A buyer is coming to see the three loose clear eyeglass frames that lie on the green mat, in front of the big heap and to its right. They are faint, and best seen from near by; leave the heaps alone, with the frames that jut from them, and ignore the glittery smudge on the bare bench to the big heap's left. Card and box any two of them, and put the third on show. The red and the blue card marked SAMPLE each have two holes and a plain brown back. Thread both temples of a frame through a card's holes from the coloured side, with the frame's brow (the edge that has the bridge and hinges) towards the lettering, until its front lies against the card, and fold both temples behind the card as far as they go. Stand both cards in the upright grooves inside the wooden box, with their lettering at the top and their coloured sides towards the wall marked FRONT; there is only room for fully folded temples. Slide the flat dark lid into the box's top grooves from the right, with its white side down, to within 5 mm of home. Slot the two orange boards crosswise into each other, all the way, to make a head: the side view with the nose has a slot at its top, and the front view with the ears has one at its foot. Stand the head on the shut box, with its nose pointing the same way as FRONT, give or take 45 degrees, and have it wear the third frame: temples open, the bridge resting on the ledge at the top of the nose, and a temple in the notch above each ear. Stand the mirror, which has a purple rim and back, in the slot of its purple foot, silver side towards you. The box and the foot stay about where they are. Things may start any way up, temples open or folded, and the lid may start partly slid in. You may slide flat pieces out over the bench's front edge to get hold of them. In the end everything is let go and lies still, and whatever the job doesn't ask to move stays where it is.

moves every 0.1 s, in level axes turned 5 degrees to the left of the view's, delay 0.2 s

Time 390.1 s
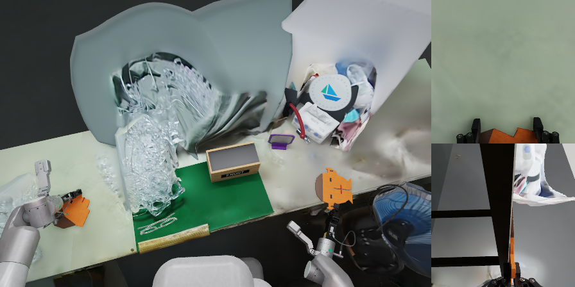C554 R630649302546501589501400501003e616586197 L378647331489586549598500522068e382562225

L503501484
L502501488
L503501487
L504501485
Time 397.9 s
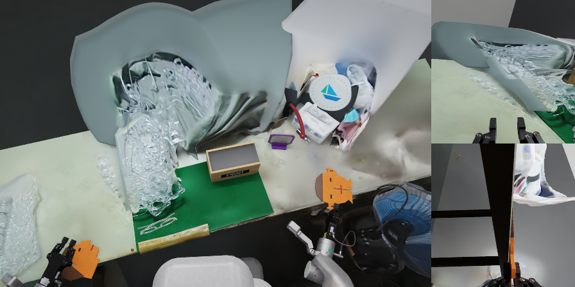C554 R630649302546501589501400501003e616586197 L390625281539502592590476463027e384553196

L487499480500499506500e503494490
L494499491e501498496
L498500498
hold
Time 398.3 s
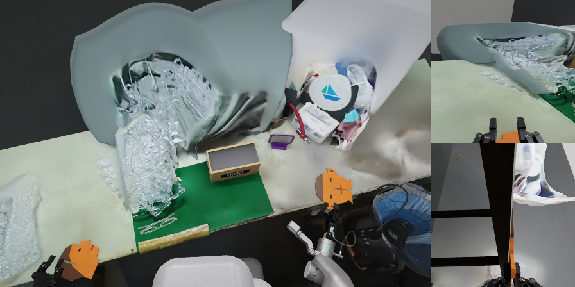C554 R630649302546501589501400501003e616586197 L385624272538504592592485463027e386551191

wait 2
L498500499499499499500e500499499
L496502497498497497500e502501495
L493503495498495493500e506504489
L490505492497492490500e509507483
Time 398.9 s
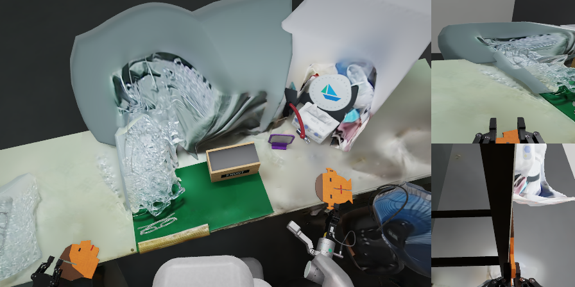C554 R630649302546501589501400501003e616586197 L384624272536505593592483465027e386551189

L487507489496489487500e512509479
L487509487496488483500e516511475
L489511485497487481500e520515473
L490512483497486479500e523516472
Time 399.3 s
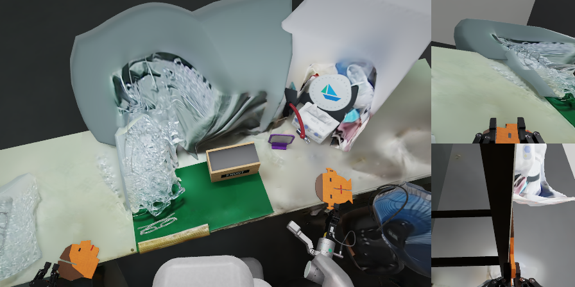C554 R630649302546501589501400501003e616586197 L379628266522505597590460482027e392555180

L494515482497485476500e526517472
L499516482498486474500e530520473
L504517483500487473500e532522475
L507518484501487473500e534523478
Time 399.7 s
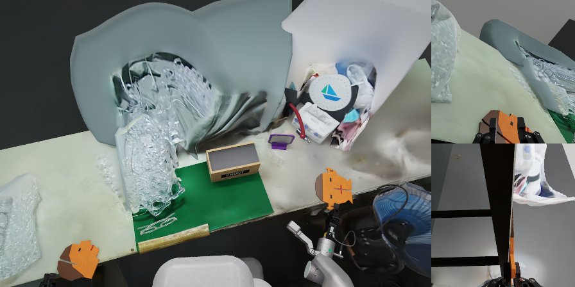C554 R630649302546501589501400501003e616586197 L378634260507506600575434499027e401561171

L512517486502489472500e535522481
L516516488503490473500e536522484
L518514491504491474500e535521488
L520512494505493476500e533519491
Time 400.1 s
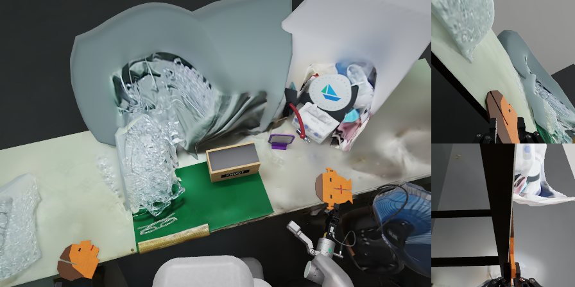C554 R630649302546501589501400501003e616586197 L382642253493505600542410507027e415569163

L520510497506494478500e531518494
L519508498505495481500e527515496
L515506499504496485500e522511497
L511502500504497489500e517508498
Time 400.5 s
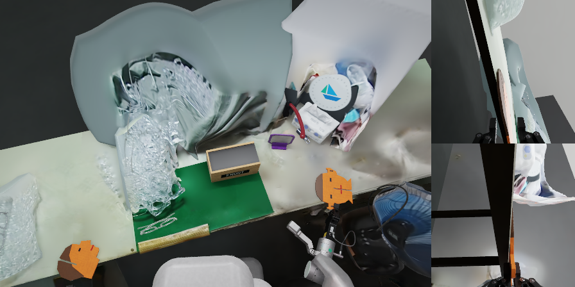C554 R630649302546501589501400501003e616586197 L392647251486502599508400503027e427576160

L506500501503498494500e510505499
L502500501e504502500
hold
hold
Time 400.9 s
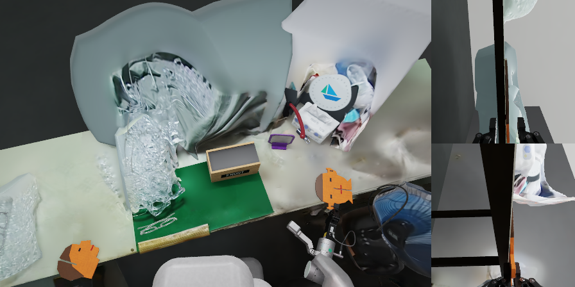C554 R630649302546501589501400501003e616586197 L394648251483500599501400500027e432578159

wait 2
L499500505
L499500509
L499499511
L498498510
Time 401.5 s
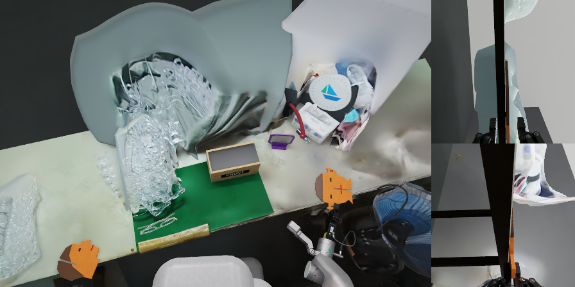C554 R630649302546501589501400501003e616586197 L394648253483500599500400500027e432579160

L498499509
L498499508
L498499507
L498499507e505504501
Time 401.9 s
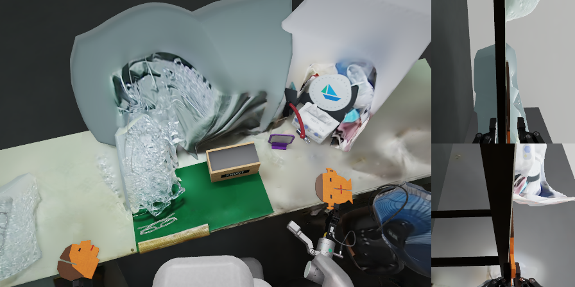C554 R630649302546501589501400501003e616586197 L394648256483500599500400500027e432580160

L498499507500501500496e506504501
L498498506
L498498505
L499499505
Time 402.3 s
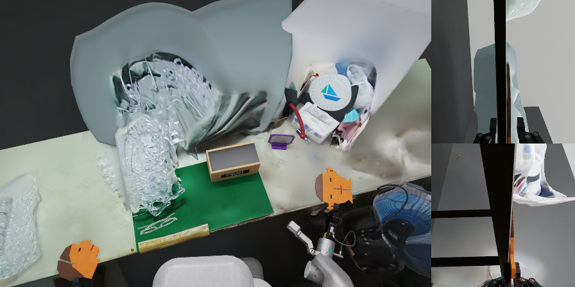C554 R630649302546501589501400501003e616586197 L393648258484500599500400500024e432582161

L499499505
L499499506
L499499506
L498499506
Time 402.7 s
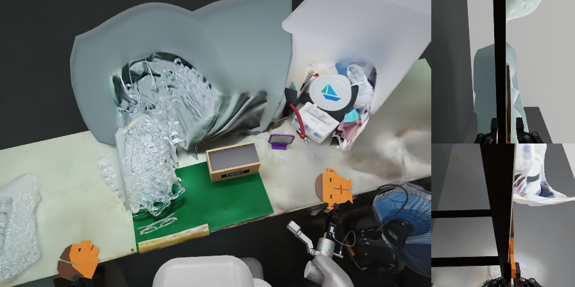C554 R630649302546501589501400501003e616586197 L393648259484500599499400500024e432582161

L498499505
L498499505
L498499506
L498499505
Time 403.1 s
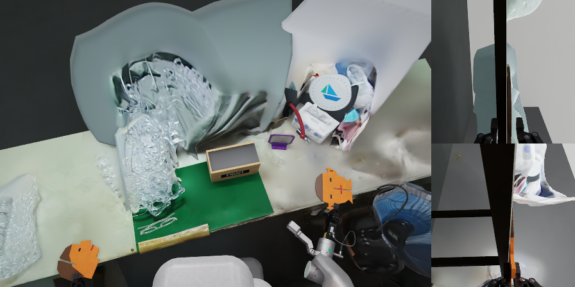C554 R630649302546501589501400501003e616586197 L393648261484500599499400500024e432583162

L499498503500500500477
L499499501500500500477
L499499500500500501488
hold
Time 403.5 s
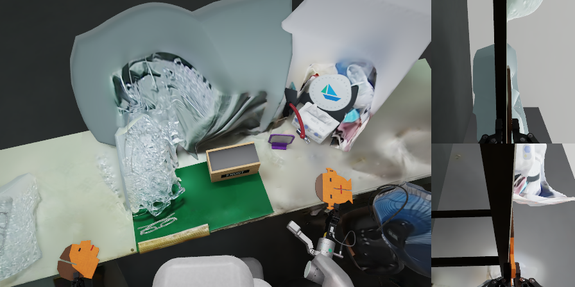C554 R630649302546501589501400501003e616586197 L393647263484499599499400499003e432583162

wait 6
R499494500 L500498500
R498488501 L500495501
R498484502 L500493501
R498482502 L501491502
